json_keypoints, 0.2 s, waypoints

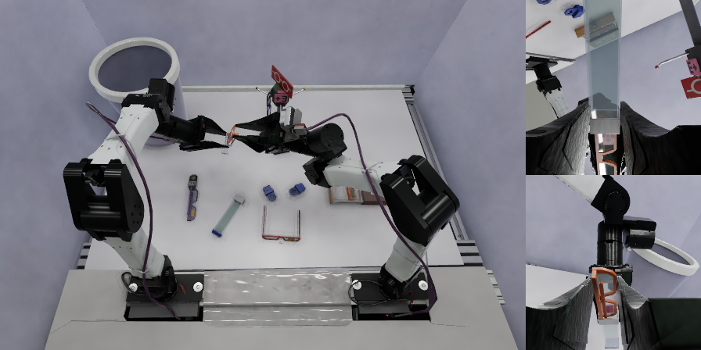R 304 96 320, 1 93 36, 93 -15 35, 24. L 351 145 218, 13 -73 -67, 92 -16 35, 30. Camera -112 42 851, 49 0 -87, -1 -100 0
{"right": {"points": [302.4, -16.5, 276.9, 283.9, 98.7, 312.3, 324.1, 92.3, 327.5]}, "left": {"points": [335.0, 232.6, 298.8, 373.6, 141.1, 227.0, 327.6, 149.0, 209.5]}}

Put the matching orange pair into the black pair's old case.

{"right": {"points": [307.6, -10.6, 270.5, 300.5, 102.8, 310.4, 318.9, 99.7, 317.6]}, "left": {"points": [335.2, 232.4, 300.0, 359.4, 142.2, 223.9, 340.9, 145.4, 216.9]}}
